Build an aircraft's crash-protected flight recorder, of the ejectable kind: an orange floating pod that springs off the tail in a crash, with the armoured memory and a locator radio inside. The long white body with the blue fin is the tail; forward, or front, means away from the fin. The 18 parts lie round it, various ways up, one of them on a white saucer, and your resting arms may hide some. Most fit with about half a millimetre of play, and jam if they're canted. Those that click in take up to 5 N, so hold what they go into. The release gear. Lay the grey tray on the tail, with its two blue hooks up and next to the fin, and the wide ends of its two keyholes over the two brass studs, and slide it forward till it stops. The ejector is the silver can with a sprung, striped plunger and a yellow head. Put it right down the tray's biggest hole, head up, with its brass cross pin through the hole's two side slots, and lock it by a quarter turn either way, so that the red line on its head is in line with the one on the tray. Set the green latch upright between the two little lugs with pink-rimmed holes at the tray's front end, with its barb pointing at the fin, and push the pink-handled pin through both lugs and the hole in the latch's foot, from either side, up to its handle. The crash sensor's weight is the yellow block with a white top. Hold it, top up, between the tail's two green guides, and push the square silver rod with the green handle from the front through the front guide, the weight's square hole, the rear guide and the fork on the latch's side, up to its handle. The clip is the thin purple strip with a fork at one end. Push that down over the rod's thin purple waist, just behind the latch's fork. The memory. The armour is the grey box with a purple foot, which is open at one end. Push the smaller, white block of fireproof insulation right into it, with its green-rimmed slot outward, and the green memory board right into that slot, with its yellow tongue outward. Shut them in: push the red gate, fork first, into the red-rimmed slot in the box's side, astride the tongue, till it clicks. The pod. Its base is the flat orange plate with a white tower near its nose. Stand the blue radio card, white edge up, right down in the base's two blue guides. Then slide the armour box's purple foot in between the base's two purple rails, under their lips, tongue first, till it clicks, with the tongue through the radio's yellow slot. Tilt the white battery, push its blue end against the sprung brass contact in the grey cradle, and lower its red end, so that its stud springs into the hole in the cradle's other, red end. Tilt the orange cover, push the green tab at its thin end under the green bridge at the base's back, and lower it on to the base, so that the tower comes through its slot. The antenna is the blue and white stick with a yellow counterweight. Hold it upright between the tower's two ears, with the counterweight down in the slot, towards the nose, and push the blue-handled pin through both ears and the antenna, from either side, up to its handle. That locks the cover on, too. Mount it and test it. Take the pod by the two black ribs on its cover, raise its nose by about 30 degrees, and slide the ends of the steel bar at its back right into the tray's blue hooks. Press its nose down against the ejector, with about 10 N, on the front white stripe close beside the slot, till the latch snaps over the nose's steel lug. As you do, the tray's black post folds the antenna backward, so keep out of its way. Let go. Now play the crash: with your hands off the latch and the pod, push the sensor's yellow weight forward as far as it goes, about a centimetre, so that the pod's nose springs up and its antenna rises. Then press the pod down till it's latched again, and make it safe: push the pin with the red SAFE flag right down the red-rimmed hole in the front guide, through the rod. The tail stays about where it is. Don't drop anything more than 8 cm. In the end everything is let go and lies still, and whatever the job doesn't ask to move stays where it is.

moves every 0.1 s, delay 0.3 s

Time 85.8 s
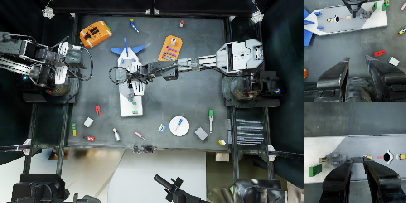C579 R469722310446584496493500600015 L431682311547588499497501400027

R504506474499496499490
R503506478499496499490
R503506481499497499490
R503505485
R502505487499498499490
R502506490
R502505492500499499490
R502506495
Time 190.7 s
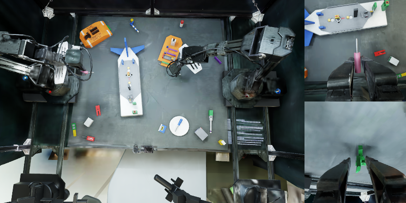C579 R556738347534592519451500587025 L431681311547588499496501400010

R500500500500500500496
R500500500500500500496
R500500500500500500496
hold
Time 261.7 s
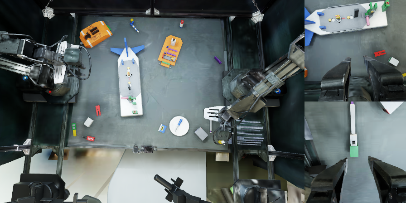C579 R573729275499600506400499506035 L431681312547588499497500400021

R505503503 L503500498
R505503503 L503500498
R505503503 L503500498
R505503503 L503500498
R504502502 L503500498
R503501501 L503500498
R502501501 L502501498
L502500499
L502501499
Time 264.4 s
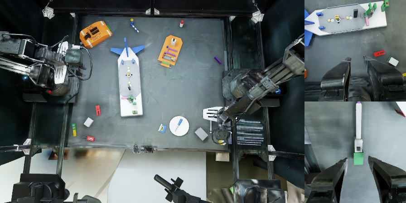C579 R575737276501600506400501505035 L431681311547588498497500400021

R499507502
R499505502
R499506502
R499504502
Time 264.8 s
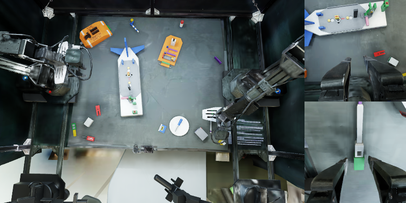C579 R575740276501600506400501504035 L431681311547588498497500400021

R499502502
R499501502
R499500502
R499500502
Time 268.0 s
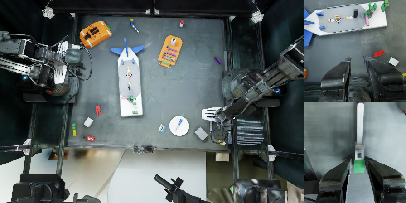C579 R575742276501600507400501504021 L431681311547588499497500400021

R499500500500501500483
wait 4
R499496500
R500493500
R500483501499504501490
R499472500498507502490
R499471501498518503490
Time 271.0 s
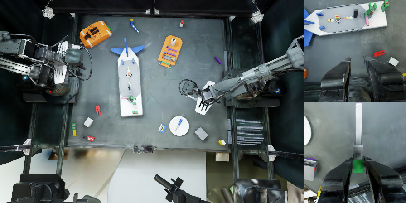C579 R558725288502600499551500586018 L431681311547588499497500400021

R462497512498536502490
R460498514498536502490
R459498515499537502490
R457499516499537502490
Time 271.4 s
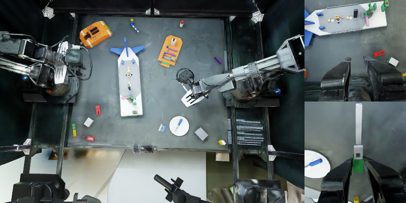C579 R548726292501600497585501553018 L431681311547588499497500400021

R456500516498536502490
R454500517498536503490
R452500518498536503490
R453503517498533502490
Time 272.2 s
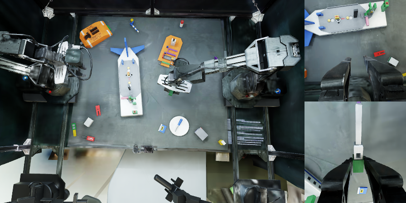C579 R521731304498600495593500463018 L431681311547588499497500400021

R490502502500502503490
R492497501
R492494501500500503490
R493493501
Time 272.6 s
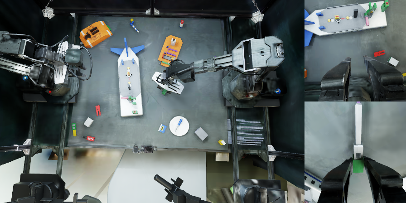C579 R515737306497600494586500449018 L431681311547588499497500400021

R493492502
R493492502
R493492502
R493492501
R493492501
R494493501
R497495501
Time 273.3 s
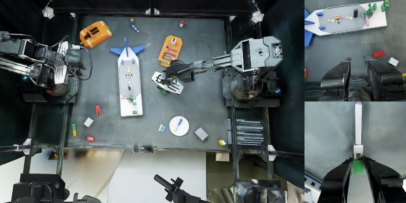C579 R515737306497600494586500449018 L431681311547588499497500400021

R498495501
R498496500
R498496500
R498496500
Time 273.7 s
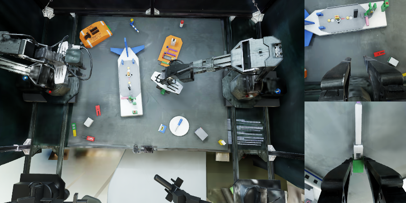C579 R513737306496600494586501449018 L431681311547588499497500400021

R499496500
R499496500
R499496500
R499496500
R499496500
R500497500
R500499500
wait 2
R500502500
R500505500
R501508500
R502510500
R503513500
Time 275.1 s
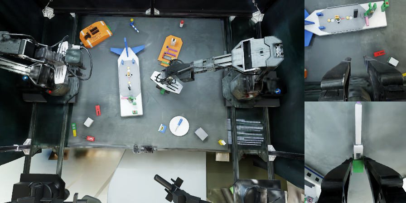C579 R513736306494600494586502449018 L431681311547588499497500400021

R505516500
R507515500500501497490
R508514499500501497490
R508515499500500497490
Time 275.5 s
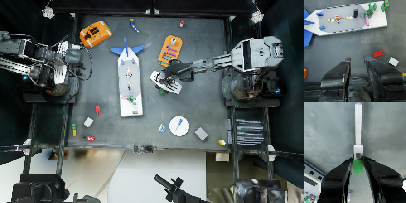C579 R511736306492600494586504448018 L431681311547588499497500400021

R508513499500500497490
R508512499500500496490
R508510499500500496490
R507510499500500497490
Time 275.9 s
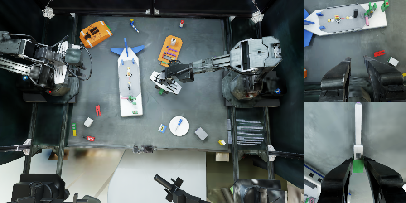C579 R511738306491599495585505448018 L431681311547588499497500400021

R506510499
R507510500499500497490
R507510499499500497490
R508510499500501496490
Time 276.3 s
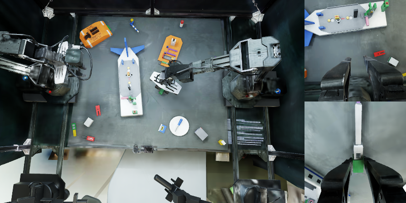C579 R511738306492599495585505448018 L431681311547588499497500400021

R508509500500500497490
R507509500500500497490
R507510499500500497490
R508509499500500497490
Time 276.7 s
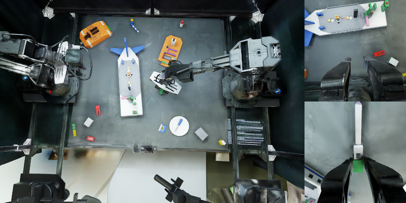C579 R511738306491599494585504448018 L431681311547588499497500400021

R508509499500500497490
R508510499500500496490
R507509499500500497490
R507509499500500497490
R506509499
R507509499500500497490
R507509499500500497490
R507509498499500497490
R507509498499500497490
R507509499500500497490
R507509499500500497490
R507509499500500497490
R507509499500500497490
R507511499500500497490
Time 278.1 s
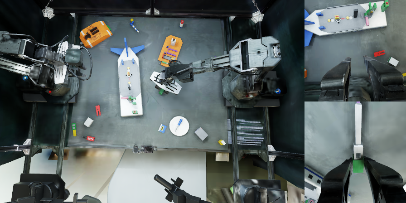C579 R511738306492599494585504448018 L431681311547588499497500400021

R507513499500500497490
R507516499500500497490
R507517499500500497490
R508514499500500497490
R508512499500500496490
R508510499500499496490
R507510499500500497490
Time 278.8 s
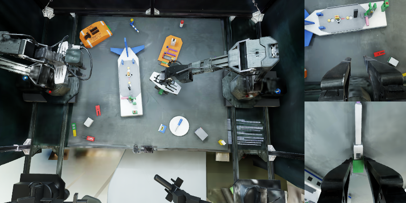C579 R511740307491599495585505448018 L431681311547588499497500400021

R506509499
R507509498500500497490
R507509498500500497490
R507509499500500497490
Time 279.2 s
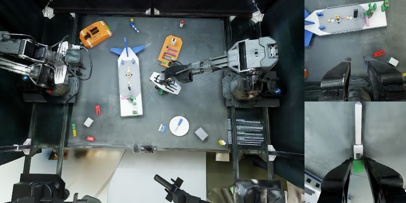C579 R511741307492600495585504448018 L431681311547588499497500400021

R507509499499500497490
R507509499500500497490
R507509499500500497490
R507509499500500497490
R507509498500500497490
R507509498500500497490
R507509499500500497490
R507509499499500497490
R507509499499500497490
R507509499500500497490
R507509499500500497490
R507509499500500497490
R507509499500500497490
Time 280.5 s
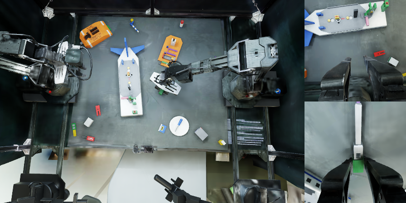C579 R511741306492599494585504448018 L431681311547588499497500400021

R507509499500500497490
R507509499500499497490
R507509499500499497490
R507509499500500497490
R507509499500500497514 L504503500502504500500
R507509499500500497507 L509506499504507501500
R507507499500500497500 L523514497509516504500
R507505499500500497500 L534521496513524506500
R508496499 L542525495514530506500
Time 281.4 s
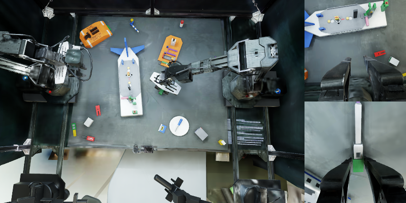C579 R511741306492599494585504448019 L432681311547588498495501400021

R507487500500499498500 L546524494514532506500
R510475501500494500500 L548524494514532506506
R513469502501488502500 L549525495514531506506
R521467502503479505500 L550525495513532506507
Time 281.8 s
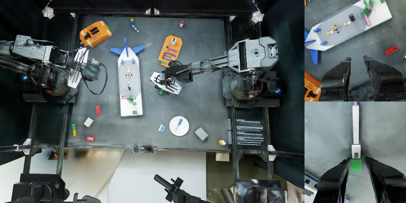C579 R512740306493600495585503448024 L444690310540592500463516408021

R529470503504473506500 L549524494512533506505
R532472502506469507500 L549523494511533506506
R533473502507467508500 L550523495511533506500
R533474502507467508500 L550522495510533506500
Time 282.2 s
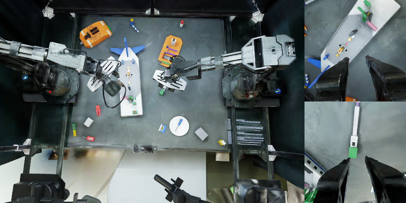C579 R516728307489599495593508465024 L460701309530595502427525436029

R533475501508467507500 L550521495510533506500
R533476502509468506500 L550521495509533507500
R533476502510468506500 L550521496508533507500
R533477501511467506500 L550521496507533508500
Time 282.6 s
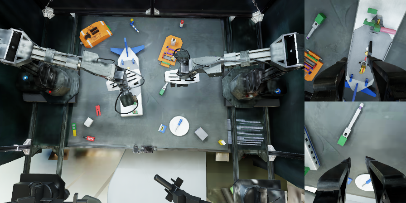C579 R526716308479598497597521508024 L478712307522597505405522477034

R532478501511467506500 L551520497507533508500
R532478500512467505500 L548517498506530507500
R532479500513468505500 L544513499505527507500
R531479500514469504500 L531504500503518504500
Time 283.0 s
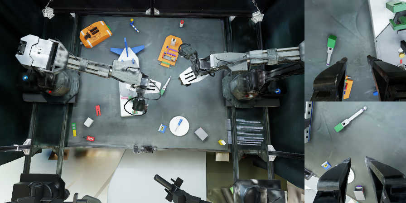C579 R537704308469595499583527549024 L495724306513599509403510523034

R530479499514468504500 L520496500502510501500
R529479498515468504500 L510489500500504499500
R528480497515468504500 L506486500
R527482497514471503500 L503484500
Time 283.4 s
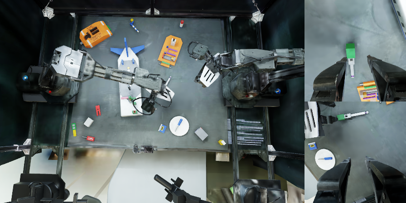C579 R547693309460592501553522582024 L508733305506599512414499551034

R524484497514473502500 L503483500499500497500
R516492498510481500500 L502484500499500497500
R507497497505488499500 L502484499499500497500
R500501497502495498500 L502483499499499497500
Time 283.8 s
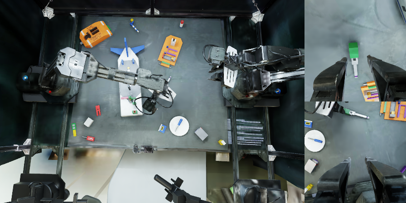C579 R558683309452588502517507598024 L510734305505599512416497554034

R497503498 L502483499499499497500
R496504497 L503483500499500497500
R496504497 L502484499
R495504497 L502484500
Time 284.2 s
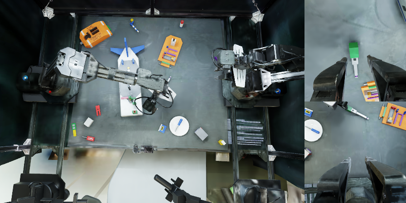C579 R562680309450587502504500600024 L510734305505599512416498554034

R495504498 L502483500499499497500
R495504498 L502483500499499497500
R495504498 L503483500499500497500
R495504498 L503483500499500497500
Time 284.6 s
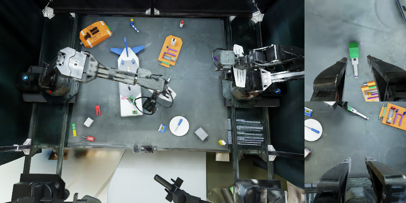C579 R562680309450587502503500600024 L510734305505599512416498554034

R496504498 L502484500
R496503498 L502484499499499497500
R497502498 L502483499499499497500
R498501498 L502483500499499497500
R498501498 L503483500499500497500
R498501498 L503483500499500497500
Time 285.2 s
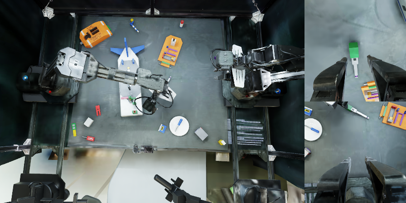C579 R561681309452588502503500600024 L510734305505599512416498554034

R498501498 L502484499499499497500
R498501499 L502484499499499497500
R498501499 L502484499
R498501499 L502483499499500497500
R498501499 L503483500499500497500
L502484499
L502485499
L502484499
L502484499
L502484499
L502484499
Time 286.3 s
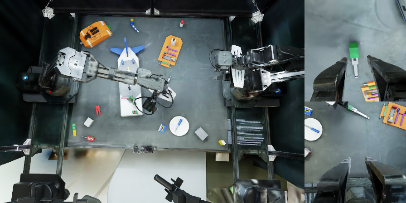C579 R561681309452588501503500600024 L510734305505599512416498554034

L502484499
L502486499
L501491500
L501495500
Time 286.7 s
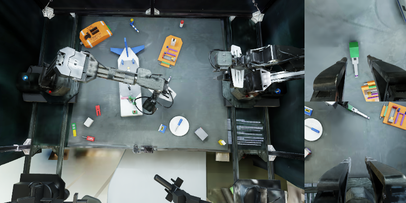C579 R561681309452588501503500600024 L510733305506599512416498554034

L501497500
L501497500
L501497500
L501500500500499499500
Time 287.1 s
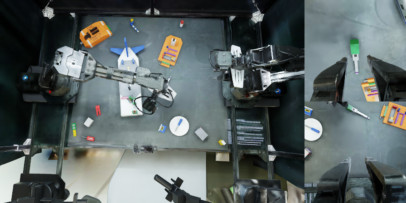C579 R561681309452588501503500600024 L510731305507599512416500554034

L502504500501498499500
L502512500501497499500
L502518500501497500500
L500524500
L497522499
L497519500
L496520500
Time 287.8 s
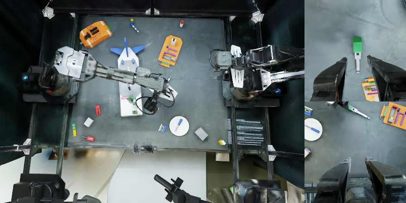C579 R561681309452588501503500600024 L512732305510599512414502552034

L495522500500498502500
L495522500501498503500
L495521501
L495518500
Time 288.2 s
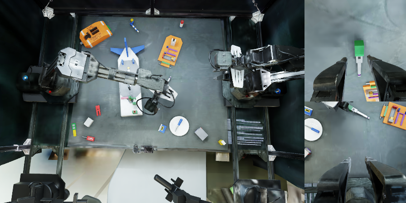C579 R561681309452588501503500600024 L512735305510599512414502551034

L496516500
L496516500
L496514500
L495513500
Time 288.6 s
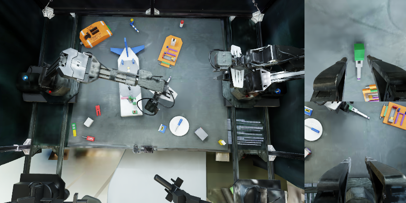C579 R561681309452588501503500600024 L512738306509599513414502550034

L495512500
L495512500
L494512500
L495512500
L495512500
L495512500
L495512500
L495512500
L495512500
L495512500
L495512500
L496509500
L497505499
